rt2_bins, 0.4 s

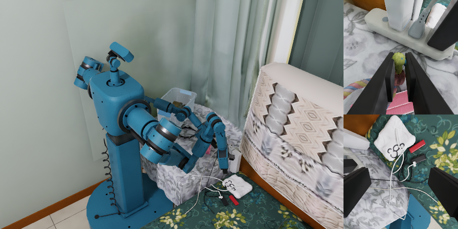R 385 -418 169, 25 -1 -97, -66 -73 -16, 72. L 556 -174 58, 33 -62 -71, -89 -46 -1, 11. Camera -543 -1209 1314, 48 67 -56, 81 -59 0

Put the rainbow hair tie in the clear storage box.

0 128 128 128 128 128 128 0 133 155 187 127 128 101 255
